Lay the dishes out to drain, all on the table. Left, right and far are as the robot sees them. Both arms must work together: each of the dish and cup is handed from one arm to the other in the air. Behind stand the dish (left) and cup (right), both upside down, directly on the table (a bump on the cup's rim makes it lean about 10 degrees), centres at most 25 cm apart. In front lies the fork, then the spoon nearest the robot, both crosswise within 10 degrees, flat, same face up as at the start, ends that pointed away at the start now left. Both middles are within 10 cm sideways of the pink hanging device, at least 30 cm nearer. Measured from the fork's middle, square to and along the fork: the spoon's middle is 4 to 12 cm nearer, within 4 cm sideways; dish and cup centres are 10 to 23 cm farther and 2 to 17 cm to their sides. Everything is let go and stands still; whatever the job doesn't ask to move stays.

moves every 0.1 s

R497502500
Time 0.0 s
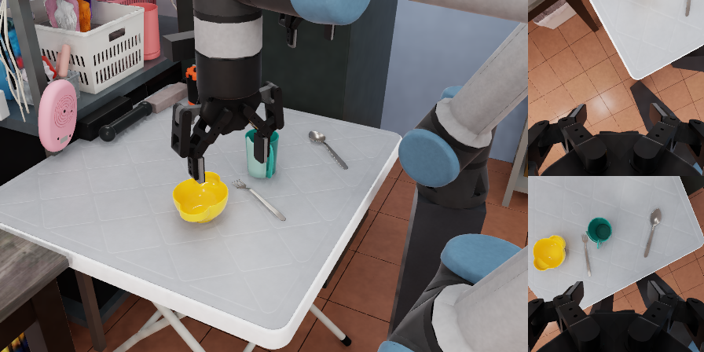C533 R525596517498600500584502554085 L490597396499600499583502555085

R488510501500501501500
R475521502500502502500
R460535501499503504500
R446551497498504505500
R435565491497505507500
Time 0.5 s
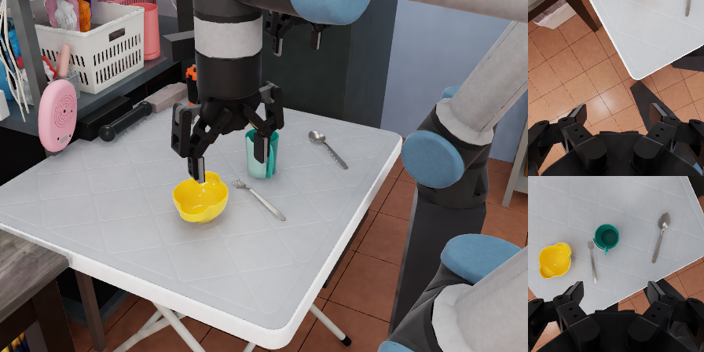C533 R516603518494600501585504552085 L490597396499600499583502555085

R428578483497506508500
R426588473496507508500
R429594463495507509500
R436598454494507508500
R445597447493507508500
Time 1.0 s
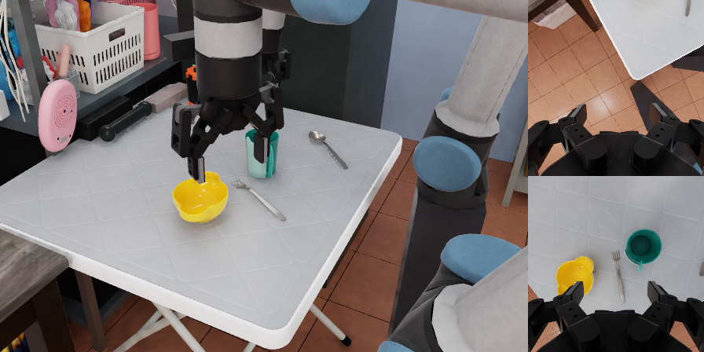C533 R493628510485599498588514546085 L490597396499600499583502555085

R457593442493506507500
R468586441493505507500
R478575444493505506500
R487561452494504504500
R493545463495503503500
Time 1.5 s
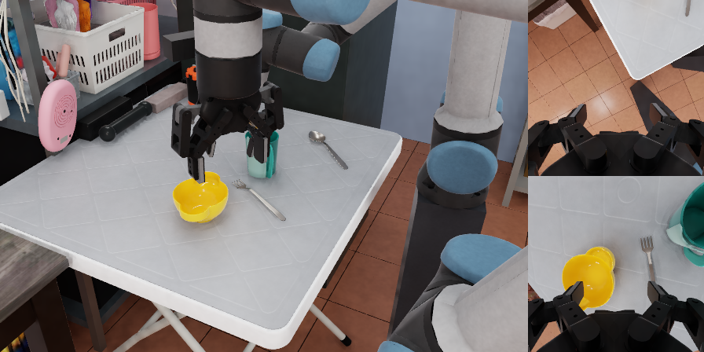C533 R483651495477597492589524539085 L490597396499600499583502555085

R498530475497502501500
R501519485
R502511491
R503507495
R503505497
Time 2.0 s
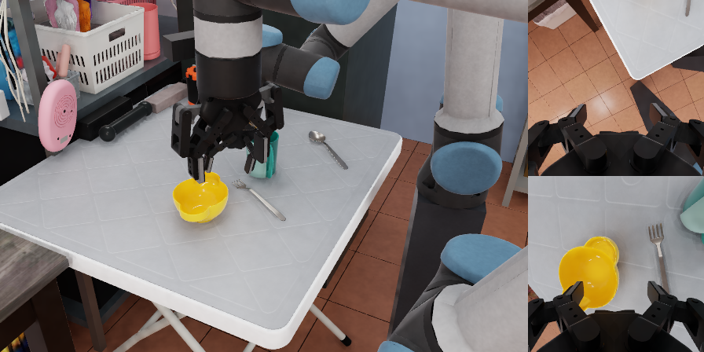C533 R482656490476597491589526538085 L490597396499600499583502555085

R503504498
R503503498
R503503498
R502503498
R502502498
R502502498
R502502499
R502502499
R502502499
R502502499
R502502499
R501502499
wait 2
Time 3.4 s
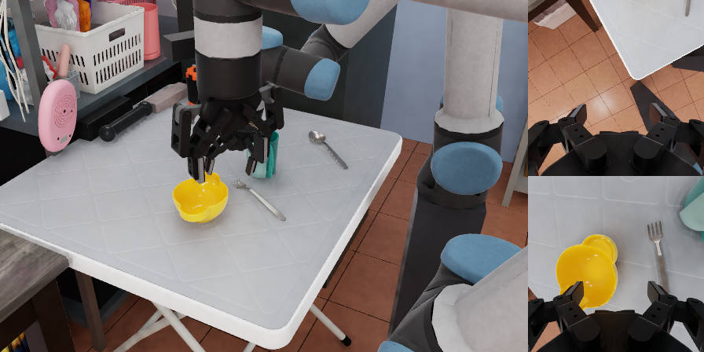C533 R482657490477597491589525538085 L490597396499600499583502555085

hold
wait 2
R499505499500500500460 L498503505503498499500
R497511498500499500460 L495506510506496498500
R496516497500499500460 L493509514508495497500
R495520496 L491511517510494496500
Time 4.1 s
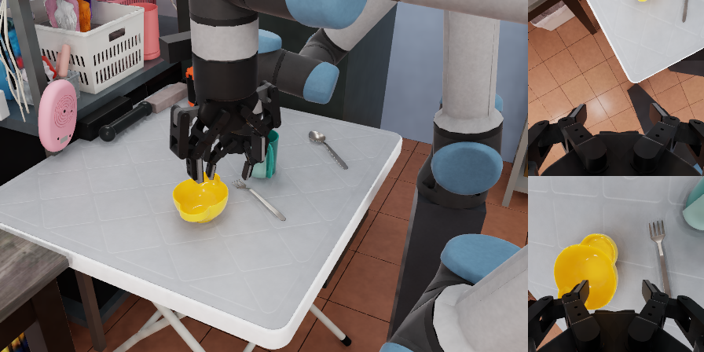C533 R482660489477597490589525538063 L489598398500600503582498557085

R496521496500500500473 L491511517510493496500
R495522497500500500488 L491512518511493496500
R495522497 L490512518511493496500
R495522498 L491512517511493496500
R496519498 L491512517511493496500
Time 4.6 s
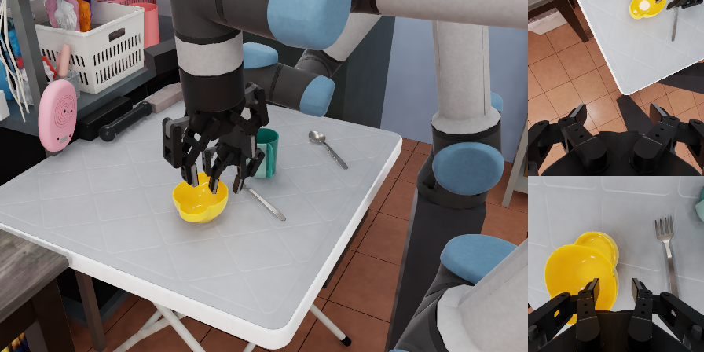C533 R480665488477597490589525538044 L486600403503599513578489562085

R497516499 L491512517510493496500
R498511499500500500460 L490512518511493496500
R499507500500500500460 L490513518511493496500
R500504500500500500460 L492510514508494496500
L492510514509494496500
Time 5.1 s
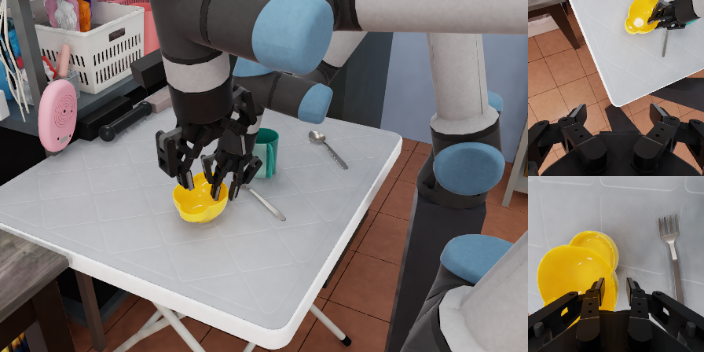C533 R480669488477597490589525538022 L483604409506597525573479565085

R500501500500500500470 L492510515509494496500
R500500500500500500485 L494508512507495497500
R500500500500500500493 L493509513508495497500
R500500500500500500493 L493510514509494497500
R500500500500500500493 L494509511507495497500
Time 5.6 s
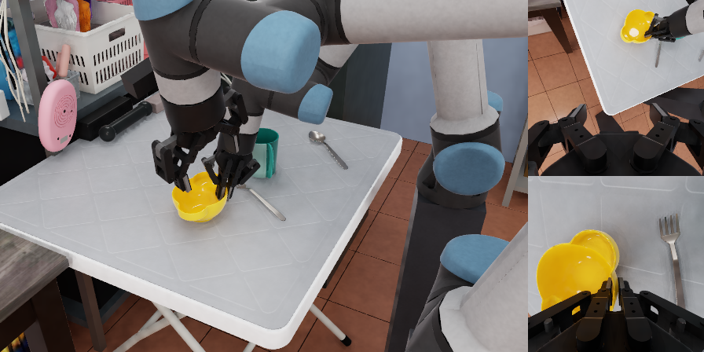C533 R479669488476597490589526538007 L481606413508594534568471567085

L493510513508494497500
L492510514509494496500
L494508511507495497500
R501494500 L493509513508495497500
R501488499 L493510514509494497500
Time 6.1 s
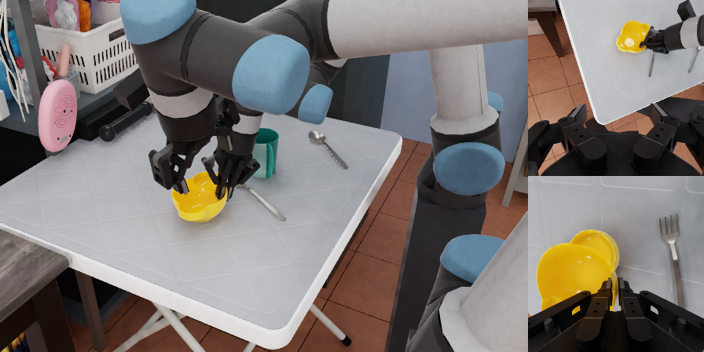C533 R480669488477597490589525538007 L479609417508591542563463568085

R501482499 L491511516510494496500
R500478499 L491512518511493496500
R499476499 L491512517510493496500
R498475498497501497493 L491512517510493496500
R499475496494502494493 L490512518511493495500
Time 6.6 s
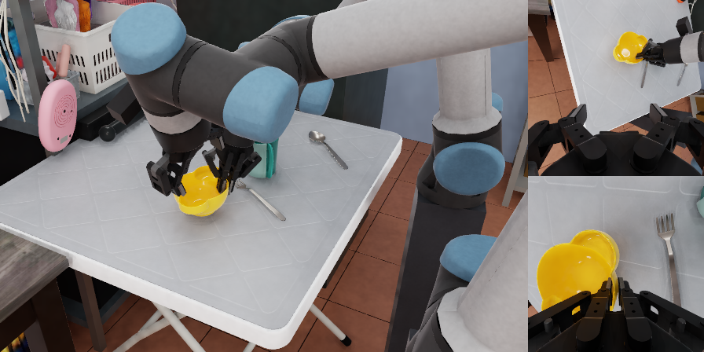C533 R480664487478597489589524538007 L477612423509585552557453567085

R499475494491503491493 L490512518511493495500
R499476494490504491493 L491512517511493495500
R499477494487505487493 L491512517510493496500
R499477494484506484493 L491512516510493496500
R500477494481507481493 L491512517510493496500
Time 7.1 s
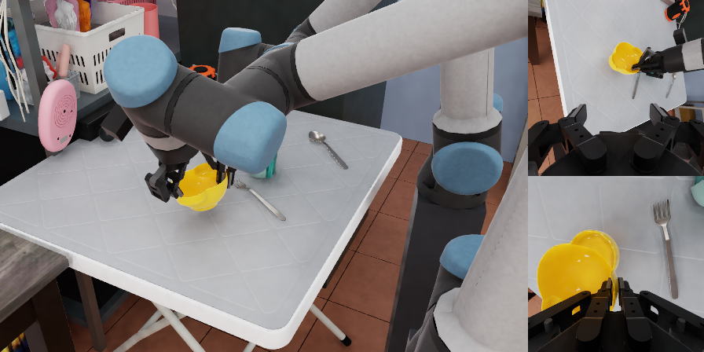C533 R481659485488597480593518533007 L474615428508579560551445566085

R500477494479508479493 L491511517511493496500
R500477493478508478493 L491511517511493496500
R500478493478509478493 L490511517511493496500
R500478493477509477493 L490512517511493496500
R500479493477509477493 L490512517511493495500
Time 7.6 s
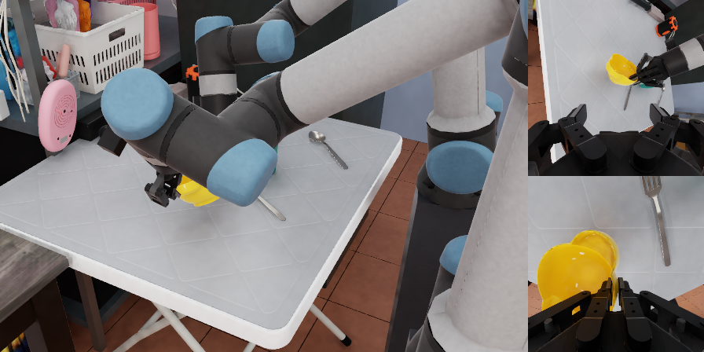C533 R481653482509589456598501522007 L471618434506571570543435562085

R500479493477508477493 L491512517511493495500
R500479493477508477493 L491512517511493495500
R500479493477508477493 L491512517511493496500
R499478493477508477493 L491512517511493496500
R499478493477508477493 L491511516511493496500
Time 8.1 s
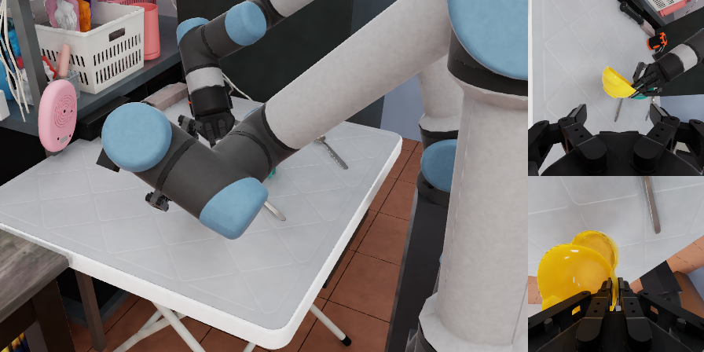C533 R482647479524572435597481516007 L468622439504562578536426557085

R499478493478509477493 L491511516510493496500
R499478493478509477493 L491511517510493496500
R499479493478509477493 L491511517510493496500
R499484496483506482493 L494509513508495496500
R499484496483506483493 L494509513508496496500
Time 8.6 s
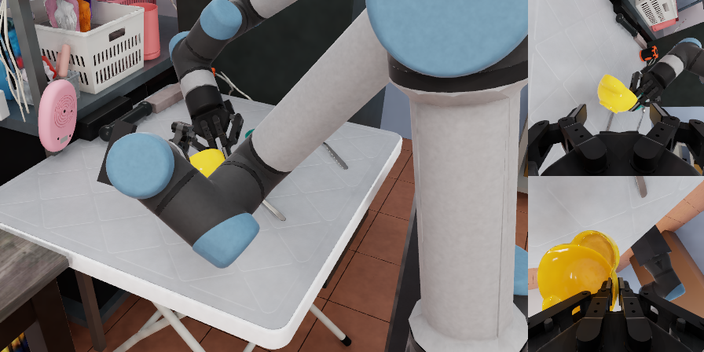C533 R482642476532550420592464514007 L465624444500554584529420552085

R498485497484506484493 L495509512508496497500
R498486497486505486493 L495508511507496497500
R498487497486505486493 L495508511507496497500
R498487497487505487493 L495507511506496497500
R499488497487505487493 L495507510506496497500
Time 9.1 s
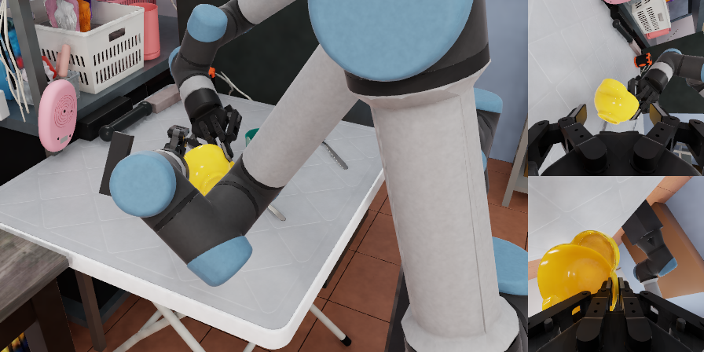C533 R483637475534530411585451517007 L463627447498547588524415546085

R499489498489504489493 L496506509505497498500
R499490499489504489493 L496505509505497498500
R498490499490504490493 L496505508505497498500
R498491499491504491493 L496504508505498498500
R498491499492504492493 L496504507504498499500
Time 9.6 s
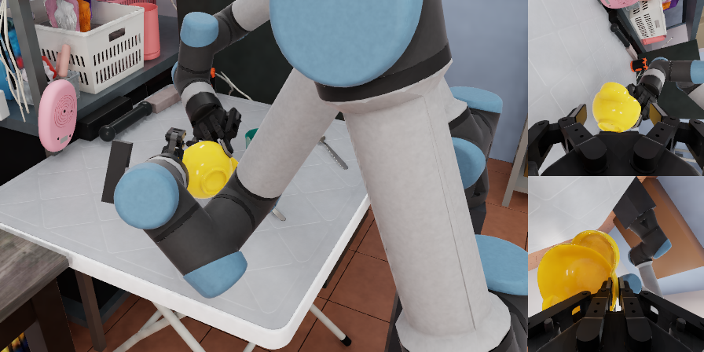C533 R483634473533515407580443519007 L462628450496543590521412542085

R498492500492503492493 L497504507504498499500
R498493500493503493493 L497503506503498499500
R498494500494502494493 L497503506503498499500
R498494500494502495493 L497503505503498499500
R499495500495502495493 L497503505503499499500
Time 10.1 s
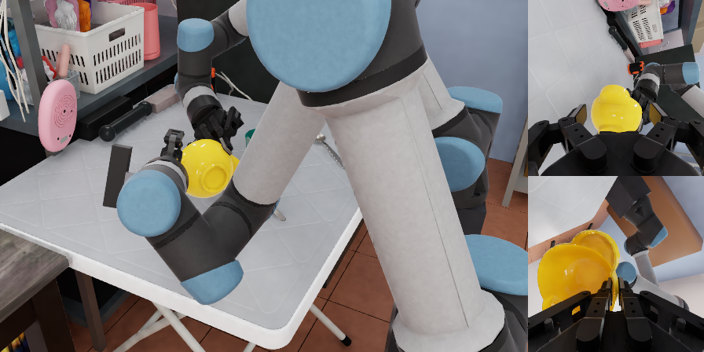C533 R482633473532506405576439522007 L461629451494540592519410540085

R499495501495502495493 L498503504
R499495501496502496493 L498502504502499499500
R498495501496502496493 L498502504
R498495501496502496493 L498502504502499499500
R498496501496502496493 L498502504
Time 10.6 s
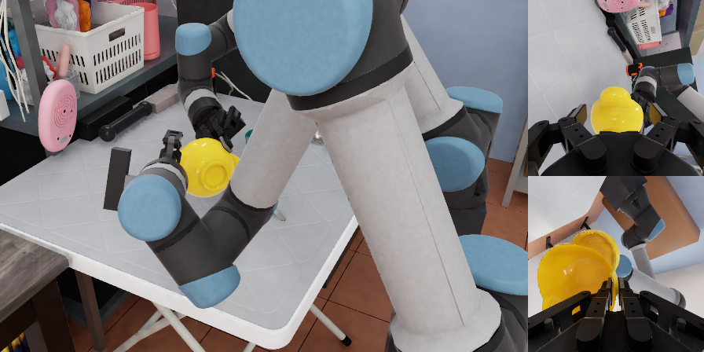C533 R483631472531501405574436523007 L461630452494538592518409538085

R498496501496502496493 L498502504502499499500
R499496500496502496493 L498502504502499499500
R499496501496502497493 L498502504
R499496501496502497493 L498502504502499499500
R499496501496502497493 L498502504
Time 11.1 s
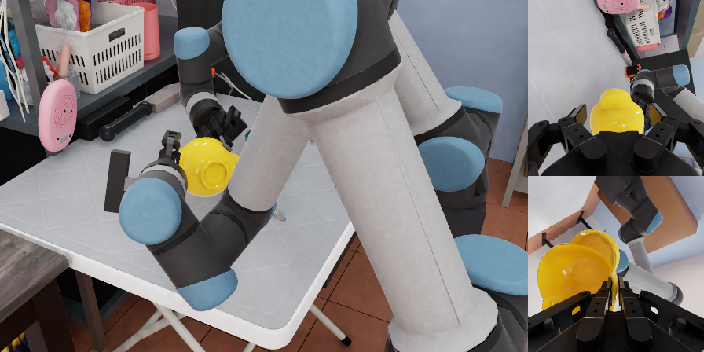C533 R483630472529495404571434525007 L460630453493536593517408537085

R498496501497501497493 L498502504502499500500
R498497501498501498493 L499502503
R498498501 L499501502
R498498501
R499499502
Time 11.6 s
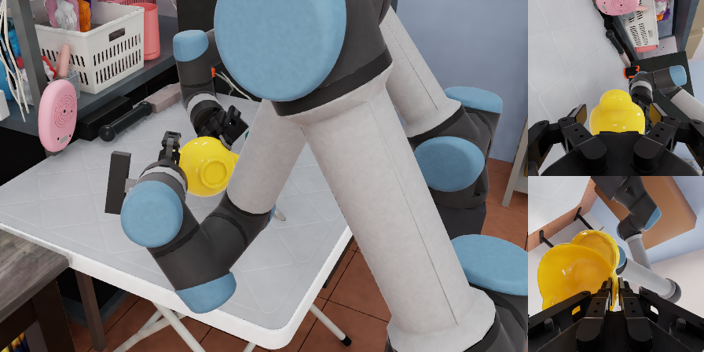C533 R482630472528492404570433526007 L460630454492535593516408535085

R499499502
R499499502
R499499502
R499499502
R499499502
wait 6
L500502504
L500504507501500499500
L499505510
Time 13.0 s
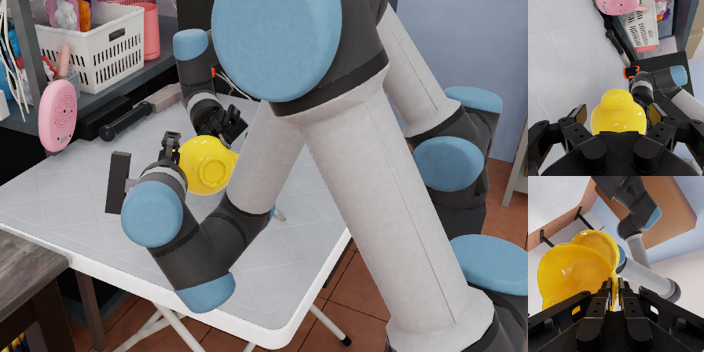C533 R482629472527492404570433526007 L460631455492535594516408535085

L499505511501500498500
L499505511
L499505510
L499504510
L499504509501500499500
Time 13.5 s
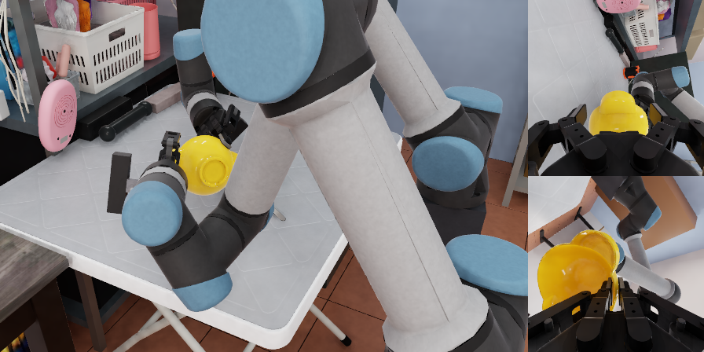C533 R482629472527492404570433526007 L459632458493534594515407535085

L499504508
L499503507
L500503507
L500503506500499499500
L500503506
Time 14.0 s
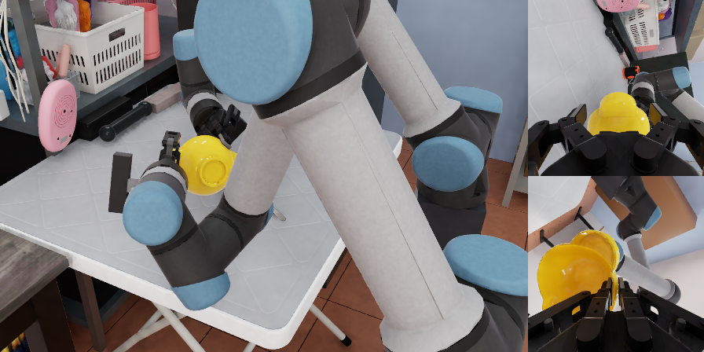C533 R482630472527492404570433526007 L459633460493533594514407534085

L500502505
L499502504
L499502504501500499500
L499502504
L500502504
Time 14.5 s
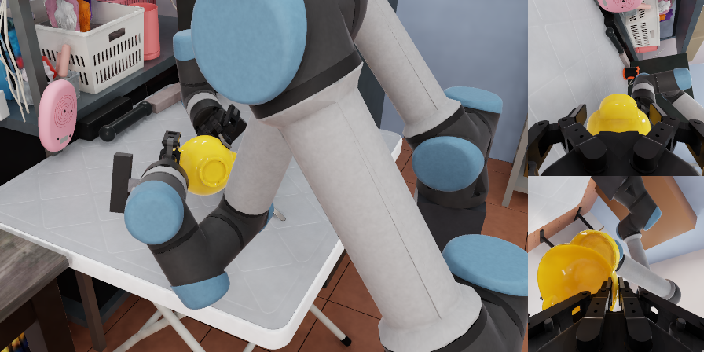C533 R482630472528492404570433526007 L459634462493533594513407534085

L500502504
L500501503
L500501503
L500501504
L500501504
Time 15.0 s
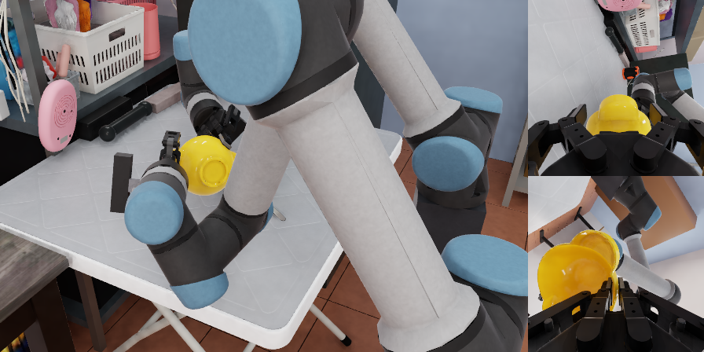C533 R482630472528492404570433526007 L459634462493533594513407533085

L500501504
L500501503
L500501502500500500460
L500501501500500500460
L500500501500500500460
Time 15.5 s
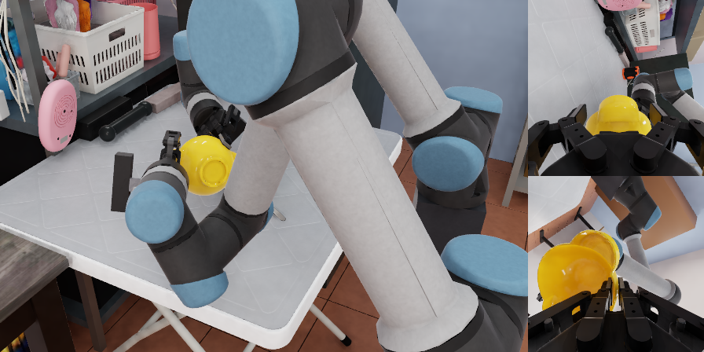C533 R482630472528492404570433526007 L459635463493533594513407533078

L500500500
L500500500500500500460
L500500500500500500460
L500500500500500500460
L500500500500500500460
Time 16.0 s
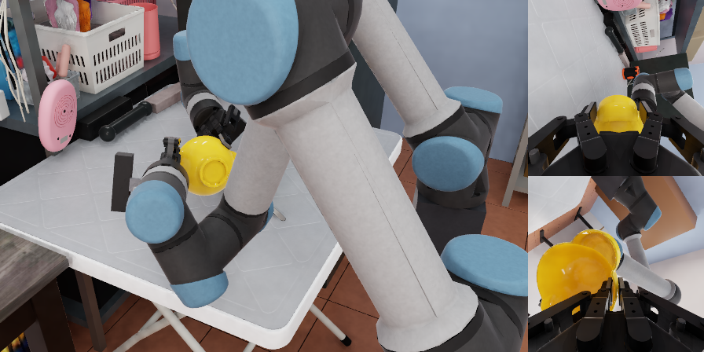C533 R482630472528492404570433526007 L459635463493533594513407533057

hold
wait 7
R500500500500500500537
R500500500500500500537
R500500500500500500537
R500500500500500500537
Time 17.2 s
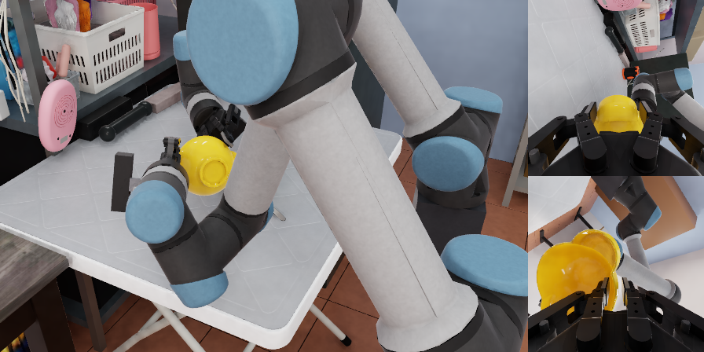C533 R482630472528492404570433526018 L459635463493533594513407533057

R500500501500500500526
R499500501500500500510
R499501507
R498501512
R497502518
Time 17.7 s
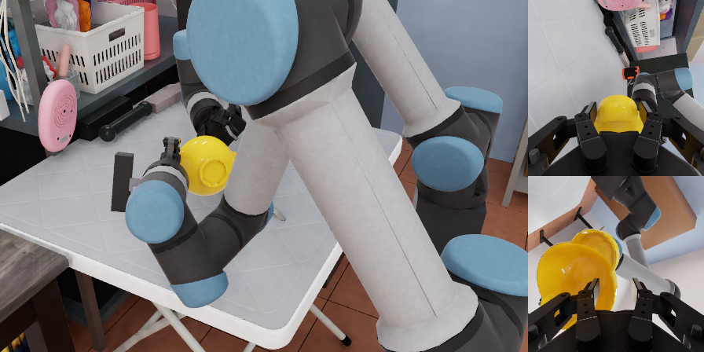C533 R482629473528492404570433526044 L459635464493533594513407533057

R496503522
R495504524
R495504526
R495505526
R495505526
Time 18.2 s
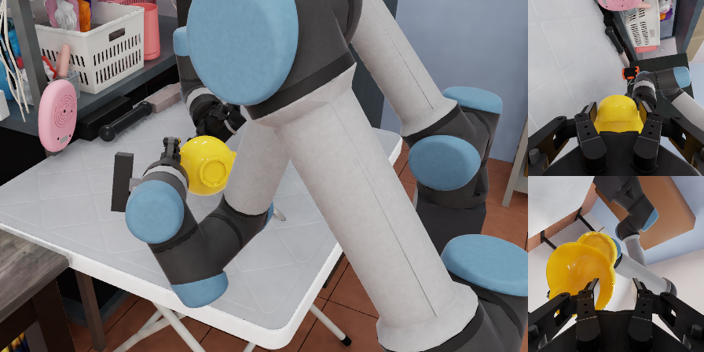C533 R481630480528492404570434526044 L459635464493533594513407533057

R498505526501499501500 L498505502496496494490
R501506526503499503500 L497510504493491488490
R502505520503499503500 L497510504493491489490
R504506519507497506500 L497512505491489486490
R506505519510495509500 L497514505490487484490
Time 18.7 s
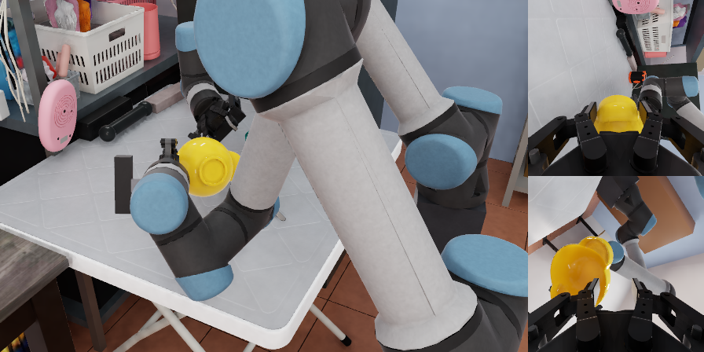C533 R481631486529496405572435525044 L458638465490539591501408540057

R508505520513494512500 L497516506488485481490
R510505521515493513500 L496518507487483479490
R511506521516493514500 L496519507486482478490
R511506521516493515500 L496519507486482477490
R512506521516492515500 L496519507486481477490
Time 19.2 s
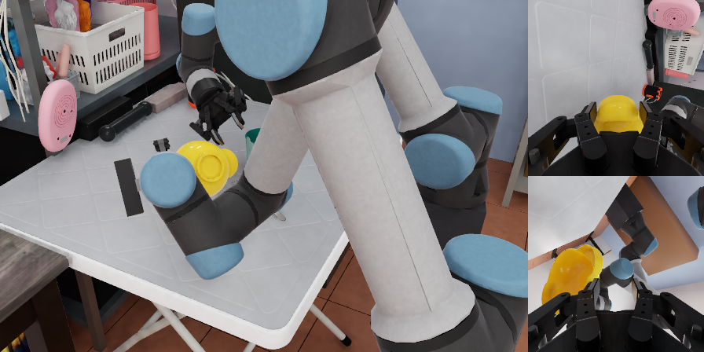C533 R484633492536514408578442521044 L457644467485554583474417550057

R512506521516492515500 L496519507486481477490
R512505521517492515500 L496519508486481477490
R513505521517492515500 L496519508485481477490
R513505521517493516500 L496518508485482477490
R513505521517493516500 L496518508485482477490
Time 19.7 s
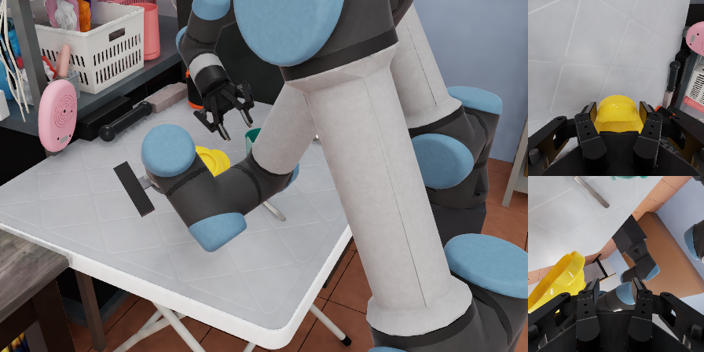C533 R488634498539536415585451519044 L456650469486570570445436553057

R512506521517493516500 L496518508486482477490
R512506521517492515500 L496517508486481477490
R512506521516492515500 L496517508486481477490
R512505522516492515500 L496517508486481477490
R512505522516492515500 L496517508486481478490
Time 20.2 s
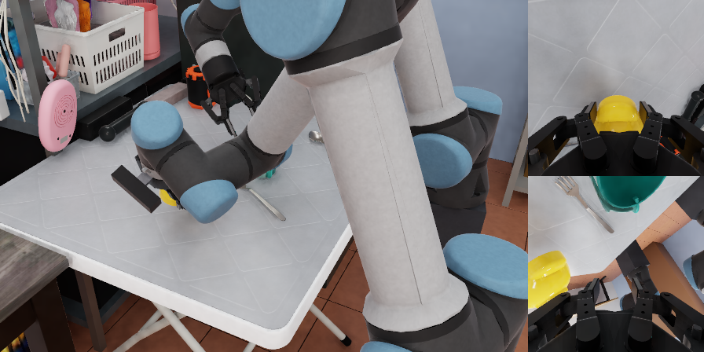C533 R492636503539556426591462519044 L455657472493583556422460548057

R512505522517493516500 L496517508486482478490
R512505522517493516500 L496519508485482477490
R512505521517493516500 L496520508485482477490
R513505522517492516500 L496521508486483479490
R513505522517492516500 L497521508488485481490
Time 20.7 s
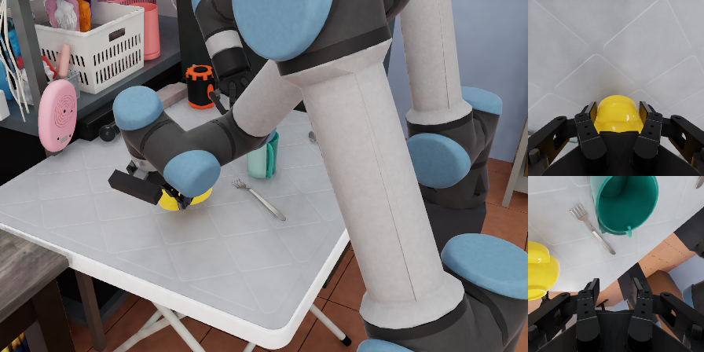C533 R496637509533573441594474521044 L454662474504591542408487536057

R512505521516493514500 L497519507490488485490
R512505521516493515500 L497520506493492489490
R512505521516492515500 L497521506496495493490
R511504519515493514500 L498520505498497496490
R511504520515493514500 L499521503
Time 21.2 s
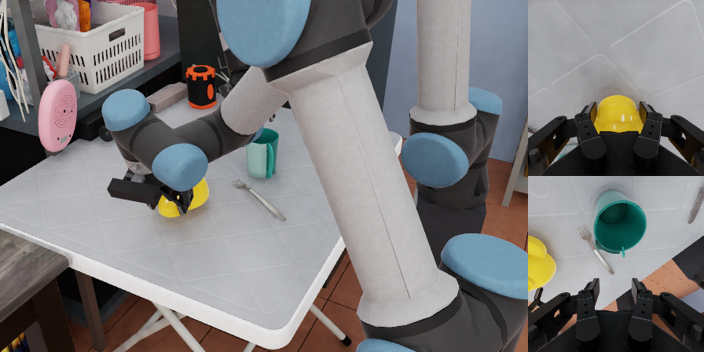C533 R499639515525587457596485525044 L453668476511593536404500529057

R511504521516493515500 L499522502
R509504517513494512500 L499517502
R508503514511495510500 L500514501
R506503511508496508500 L500511501
R507503513510496509500 L500509501
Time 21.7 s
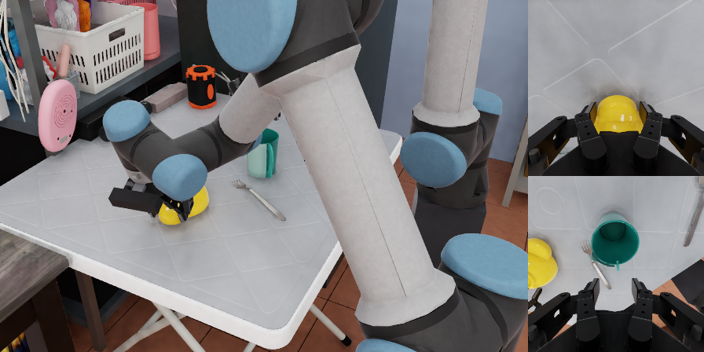C533 R502640519517594469595493530044 L453673476511593536404501528057

R508503516511495511500 L500507500
R510504518514494513500 L500505500500500500520
R511504520515493514500 L501503500500500500520
R511505521516492514500 L501502500500500500520
R512505521516492515500 L501501499500500500520
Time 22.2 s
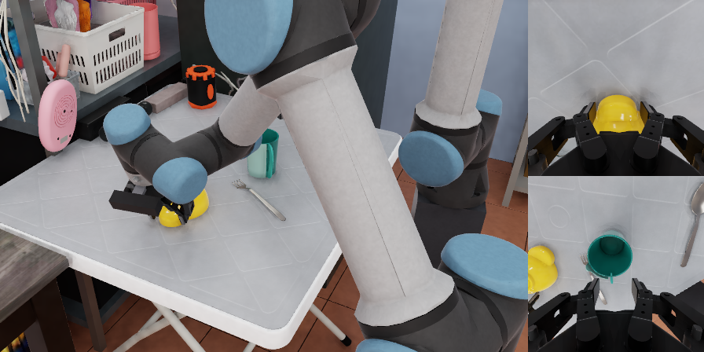C533 R505641525505599484593501536044 L452675476511593536404500528068

R509504516513494511500 L501500499500500500516
R508505514510496509500 L500496497
R508506513507497506500 L499491496
R507507512505498505500 L499488495
R507508512504499504500 L499485494
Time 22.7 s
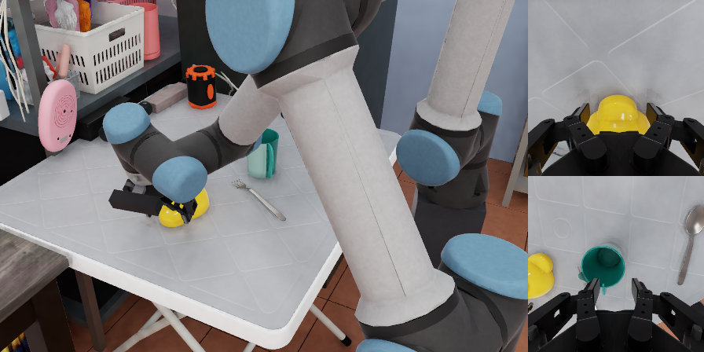C533 R507642529497600494591505541044 L453674476511593536404501528076

R507508512503499503500 L498484494
R506508511503499503500 L498484494
R505506509502499502500 L498486494
R504507507 L498487495
R503508505 L498487495
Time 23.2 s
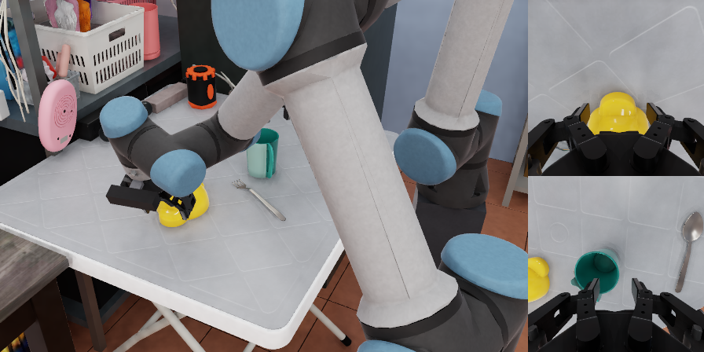C533 R509644531494600497590507542044 L452670475511593536404501528076

R502508503 L498488495
R501509502 L498488496
R501508501 L499489496
R501507501 L499490497
R501505501 L499490497
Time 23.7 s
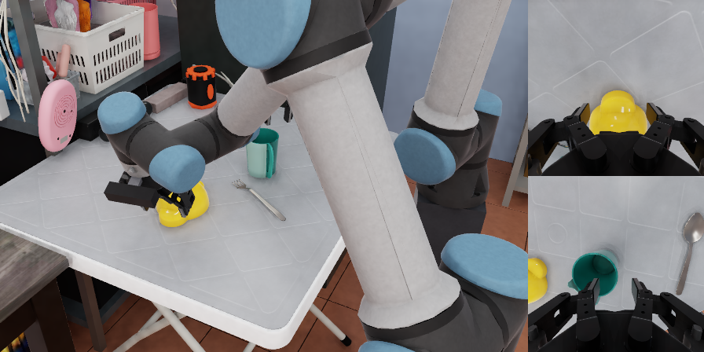C533 R509646532494600497590507543044 L452668474511593536404501528076

R500504501 L499491497
R500503501 L499491497
R500503501 L498492497
R501502501 L498492497
R501502501 L498492497
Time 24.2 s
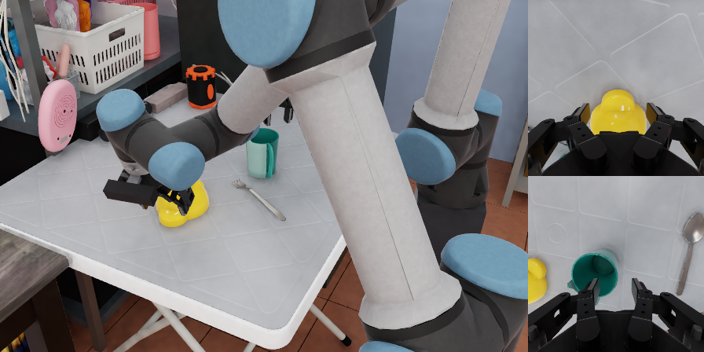C533 R509647532494600497590507543044 L452667473511593536404501528076

R501502501 L498492497
R501502501 L498492497
R500502501 L498491498
L498491498
L498491498
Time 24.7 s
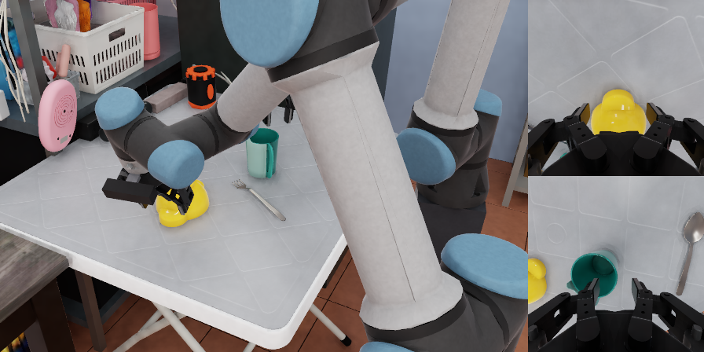C533 R509647532494600497590507542044 L452666472511593536404501528076

L498491498
L498492498
L498492498
L498493499
L498494499
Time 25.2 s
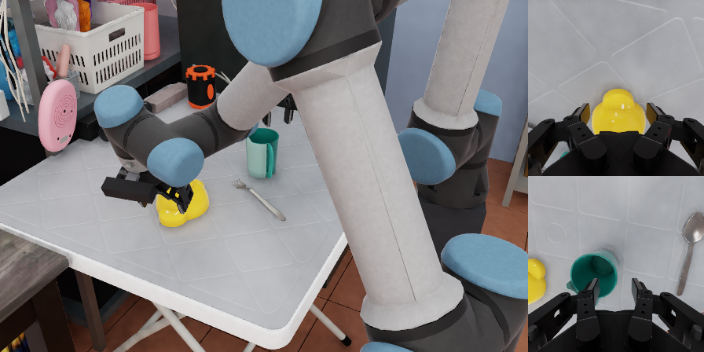C533 R509647532494600497590507542044 L452665472511593535404501528076

L499495499
L499495500
L499495500
L499496500
L499497500
L499497500
L499497500
L499497500
